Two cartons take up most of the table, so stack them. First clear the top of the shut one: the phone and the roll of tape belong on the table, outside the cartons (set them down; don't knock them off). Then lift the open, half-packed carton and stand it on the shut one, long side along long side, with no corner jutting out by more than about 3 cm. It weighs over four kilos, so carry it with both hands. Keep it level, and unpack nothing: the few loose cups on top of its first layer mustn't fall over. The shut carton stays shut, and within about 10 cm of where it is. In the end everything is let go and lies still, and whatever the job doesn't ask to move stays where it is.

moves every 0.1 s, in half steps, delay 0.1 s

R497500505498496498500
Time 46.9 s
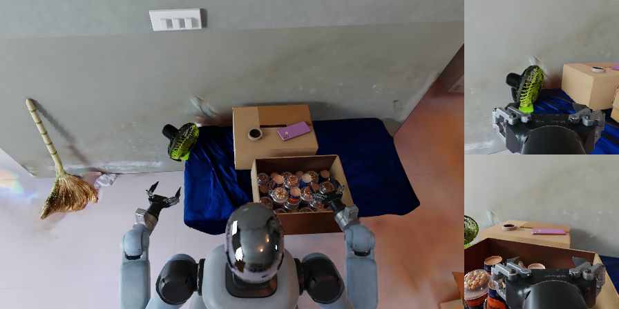C556 R591771403473523594596495528104e607786249 L431775402527525593596499472104e417786246

R491498509496494499500
R479494525491486495500e582458537
R465492537487480492500e615438561
R455498553484476490500
R446498564485476492500
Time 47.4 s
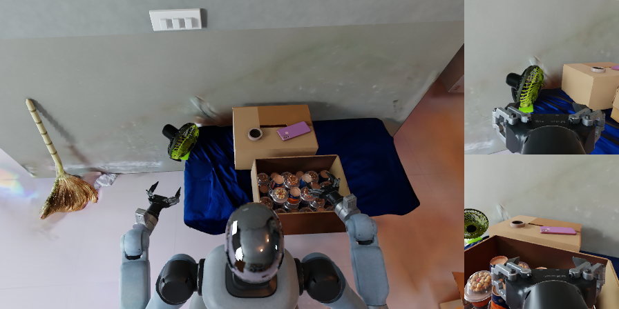C556 R585770409464532587591494540104e623777259 L431775402527525593596499472104e417786246

R442496575484478490500e609406628
R436496580487478492500e606370635
R442502575489482491500
R449506572489486491500
R444502574491486491500e512458630
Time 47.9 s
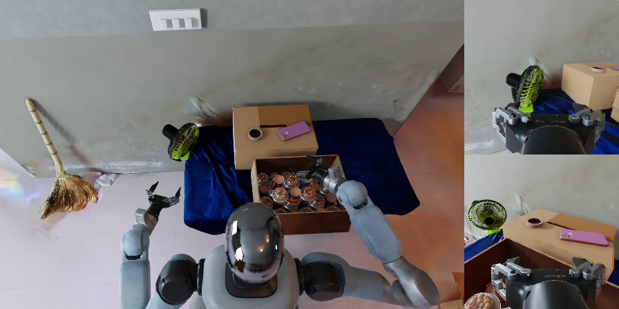C556 R568770427450545574581495558104e645755291 L431775402527525593596499472104e417786246

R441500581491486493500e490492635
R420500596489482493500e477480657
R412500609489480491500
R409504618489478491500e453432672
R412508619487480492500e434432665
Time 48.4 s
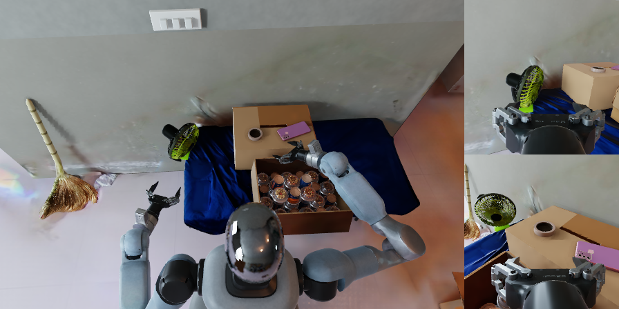C556 R549772447442555560571498570104e642747325 L431775402527525593596499472104e417786246

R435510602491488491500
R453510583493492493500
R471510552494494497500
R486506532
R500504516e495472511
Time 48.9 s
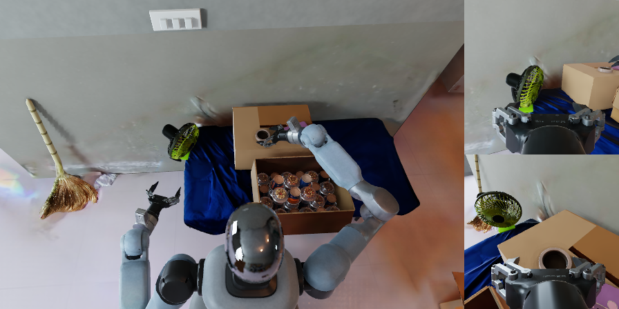C556 R533774467438562549562500578104e628738352 L431775402527525593596499472104e417786246

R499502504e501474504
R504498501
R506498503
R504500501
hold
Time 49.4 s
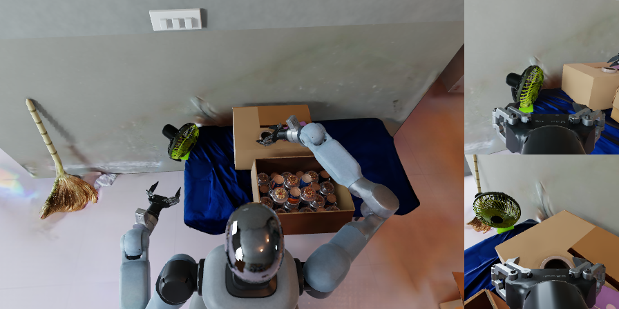C556 R533774468438562549562500578104e628735353 L431775402527525593596499472104e417786246

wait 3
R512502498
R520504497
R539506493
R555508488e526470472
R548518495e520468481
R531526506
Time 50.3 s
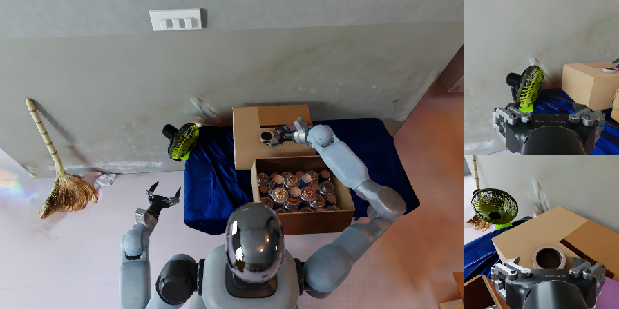C556 R542776467439561550563500578104e631733350 L431775402527525593596499472104e417786246

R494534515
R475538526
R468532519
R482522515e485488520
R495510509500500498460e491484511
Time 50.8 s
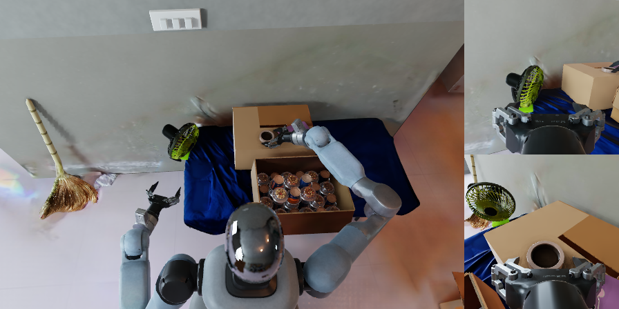C556 R540783470438562549563500578104e629733352 L431775402527525593596499472104e417786246

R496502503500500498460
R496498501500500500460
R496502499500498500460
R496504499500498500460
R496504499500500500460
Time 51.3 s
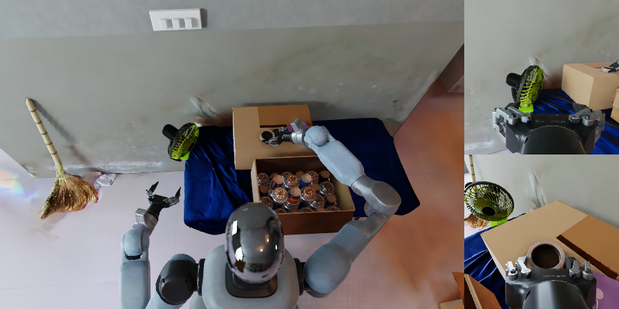C556 R540783471439562550563499578072e628731353 L431775402527525593596499472104e417786246

R496504499500500500460
R496494499
R496484499
R496464499
R494446499e500464502
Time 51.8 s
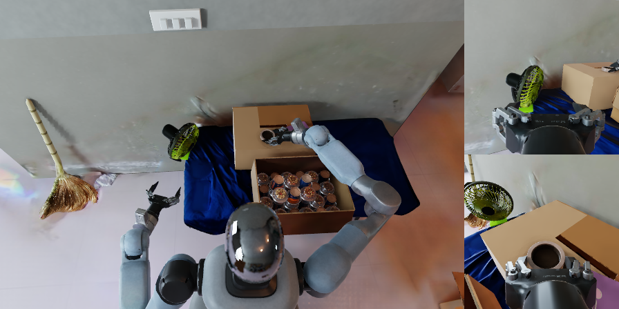C556 R540782471440562549563499578072e628730353 L431775402527525593596499472104e417786246

R494452499e500462502
R500470500
R500490500
R498496498
R498498498
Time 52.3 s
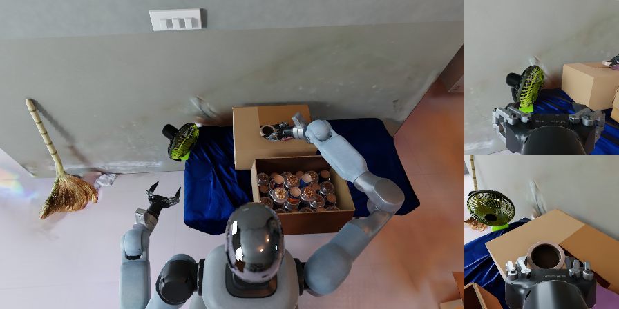C556 R540774471439562550563499578072e628724353 L431775402527525593596499472104e417786246

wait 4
R506498499
R514498498498502500490
R546498498500508500490
R570498496500510500490
R600498492500514500490e536484453
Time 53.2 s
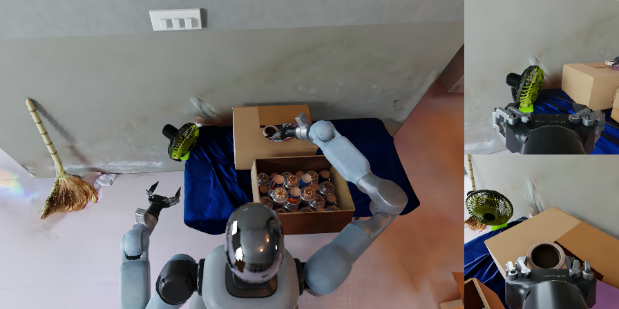C556 R546774471440562551565500576072e631724350 L431775402527525593596499472104e417786246

R616496490500514500490e539484444
R632496490500516498490
R632496492500518500490
R634496491500518500490
R634496491500518500490
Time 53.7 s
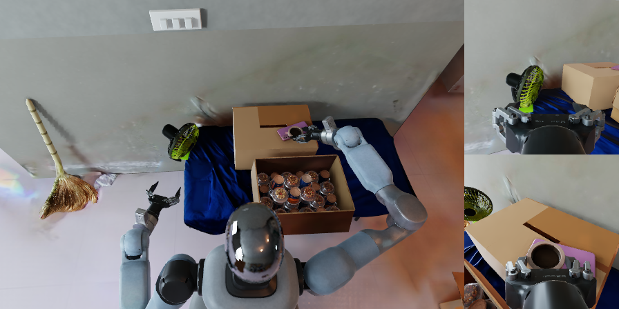C556 R577773468448562558575500566072e640722336 L431775402527525593596499472104e417786246

R634494491502520500490
R636496491502520500490
R636498489500518500490
R638500489500518498490
R636510479500520498490
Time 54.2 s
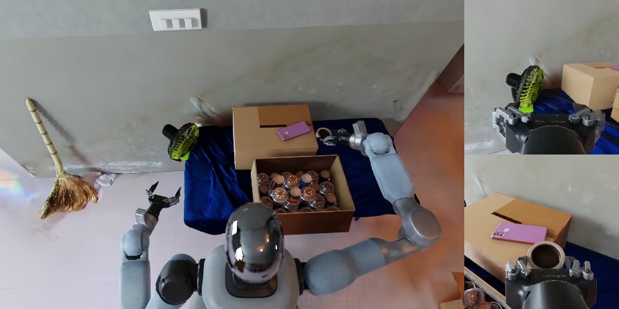C556 R611772465458562566585500553072e646722324 L431775402527525593596499472104e417786246

R633520469500520500490
R621542453500520500490
R611560442500520500490
R587578427498518500490
R566586422498516500490
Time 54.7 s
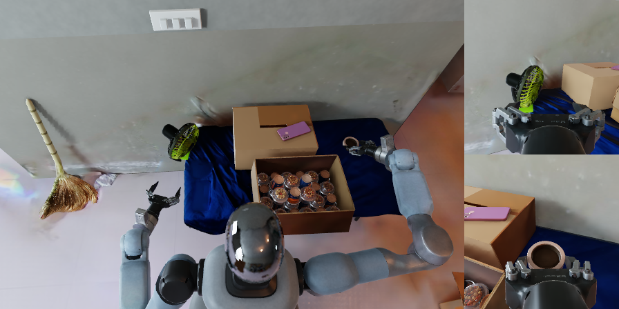C556 R642780454471561573593500537072e649724310 L431775402527525593596499472104e417786246

R543596415498512500490
R530602411498510500490
R522606408496510501490
R520606408496510501490
R515602421498508500490
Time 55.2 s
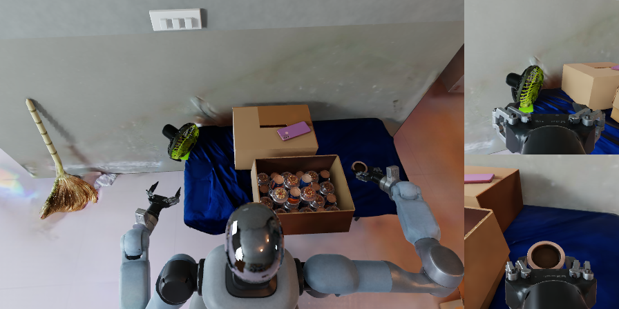C556 R654804433480561576597500526072e651724294 L431775402527525593596499472104e417786246

R513602432498508500490
R508592454
R504582471
R503558490
R501542494
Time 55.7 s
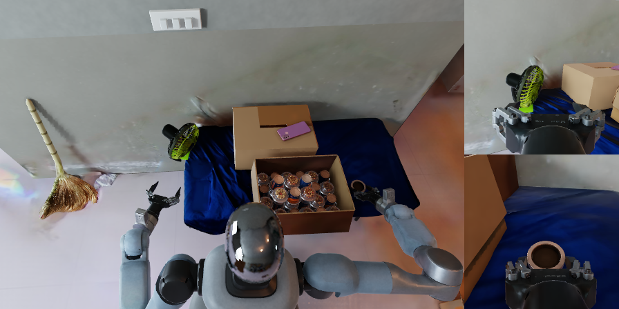C556 R656825421483562577598500522072e651724293 L431775402527525593596499472104e417786246

R504526499
R500518500
R500510500500502498532
R500506500500500498532
R496504499498498500528
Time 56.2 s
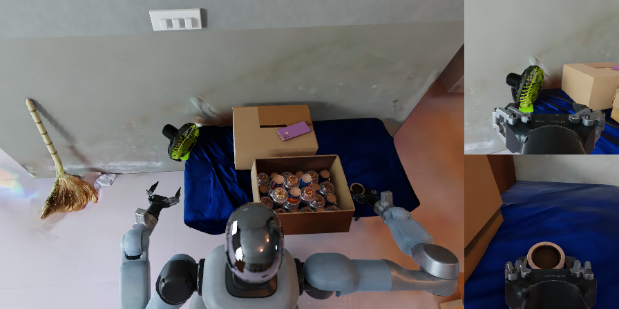C556 R657830421484562577598500521084e651725296 L431775402527525593596499472104e417786246

R496504499498500500511
hold
hold
hold
hold
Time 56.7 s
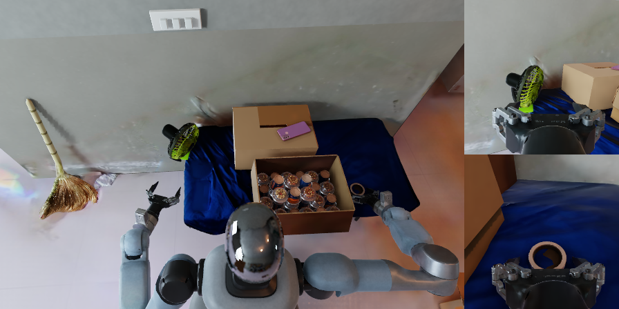C556 R657830420484562576598500521103e651724295 L431775402527525593596499472104e416786247

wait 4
R500494500 L509500505
R500490498 L517500510500502500500
R503468492 L545498522498508502500e444476522
R508450483 L565498535498512502500e421468539
R504434483506498497500 L599500545496518503500
R498432484509494495500 L615500557496520503500
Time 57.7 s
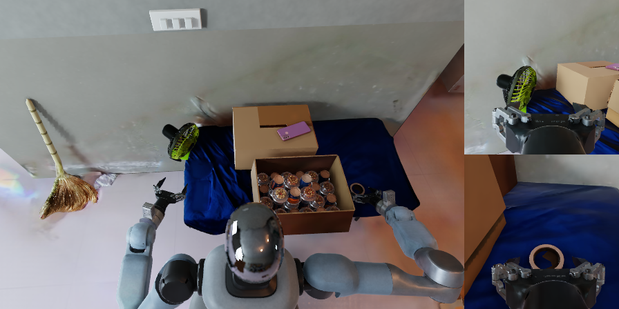C556 R658824418484563576598499521103e650723290 L441775408531527591595500467104e407783254

R490446489514492488500 L619494560498522502500e420486620
R485462492518490481500 L615496557498520502500e423474626
R475478493523484475500 L600500551499518504500
R475486495526480470500 L593500546498518502500
R475496491526480468500 L585498547496516503500e479490612
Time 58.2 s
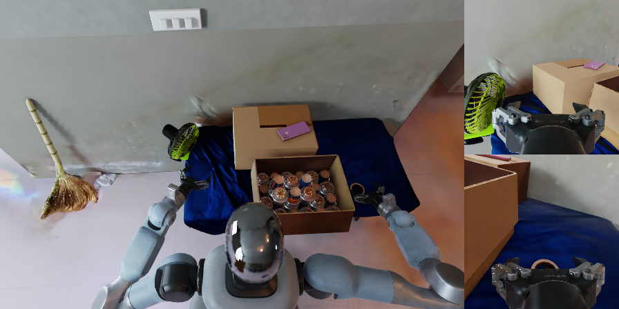C556 R654812417485552584593477530103e649721281 L468775421546529584588501452104e393782282

R477492493528480466500 L583496547498514502500e483484611
R475494491528480466500 L583498547499514504500
R475494493530480466500e503494524 L591500546496516503500
R473496494528480468500e504498532 L598494555498518502500e530504617
R479498493526480468500 L605494558498518502500e525484624
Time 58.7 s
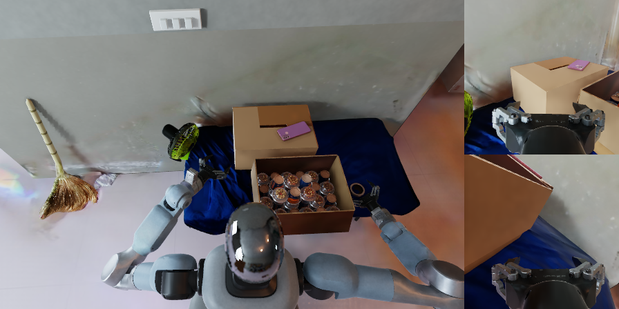C556 R648808416482532593573440534103e650720283 L491775433556533576580501440104e395783311

R485496496526482466500 L612496563498518502500
R485498496526482468500 L620498566496520503500
R483496496528482468500 L620500568497522505500e556464628
R485496494528482466500 L619498570497520505500
R483496494526482466500 L619500572497520505500
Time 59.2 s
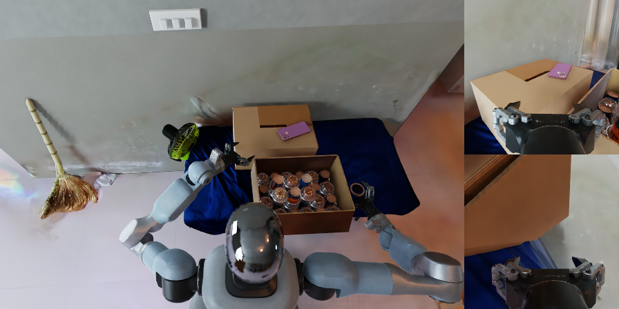C556 R642805416472513595544414525103e651723292 L521774448568536564568501427104e407777342

R483496496528482466500 L619500572497520505500e579446606
R484494498528482466500 L613500573497518505500e578434598
R483496496526482466500 L611502571497518505500
R492496497520486473500 L591502562499514504500
R494500499515490480500 L570504555499510504500
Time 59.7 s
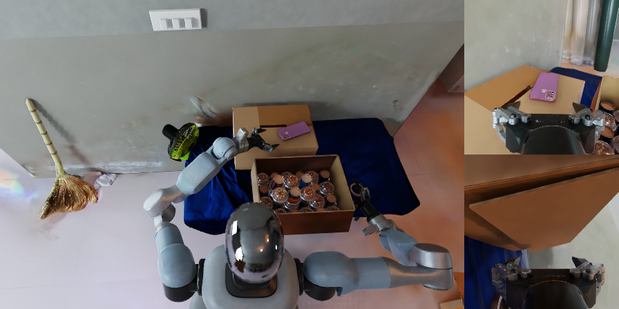C556 R635802415457500591513401506103e651727300 L552773463578539548553500415104e427765366

R498500498509494489500 L543504536498506502500e537448537
R500502498503496494500 L523504523e516452526
L504504514
L501502506
hold
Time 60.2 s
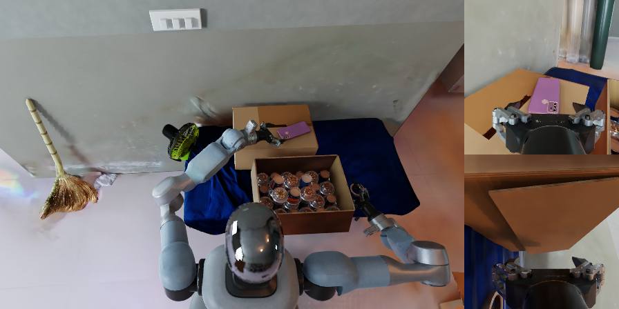C556 R634802415453498588505400500103e650728302 L561774470579541545549500413104e436756373

hold
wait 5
L506504503
L513508504
L530518514498502500500
L543526522e545476518
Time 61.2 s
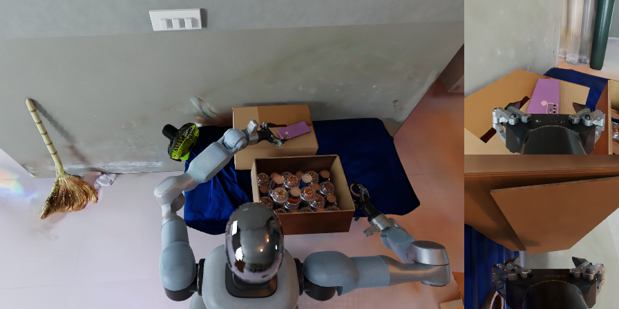C556 R635802415453498588505400500103e650728302 L563775471580540545549499413104e438756374

L548532528e553472519
L545536532
L538530529
L532524524
L517516520
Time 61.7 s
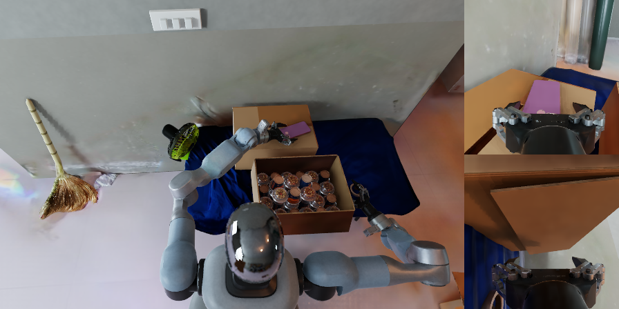C556 R635802415453498588505400500103e650728302 L576781476580540544548499412104e451752378

L512512512
L503506510500500502460e509486505
L501502504500502502460e503488504
L496500503500500500460
L500502500500500500460
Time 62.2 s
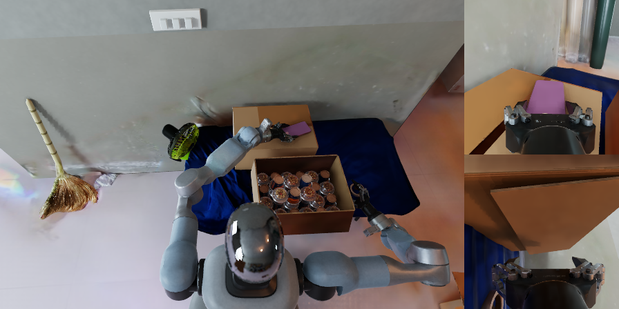C556 R635802415453498588505400500103e650728302 L578783479580541544548499412078e456750379

L500502500500500500460
L500502498500500500460
L500492498
L500482498
L498462500
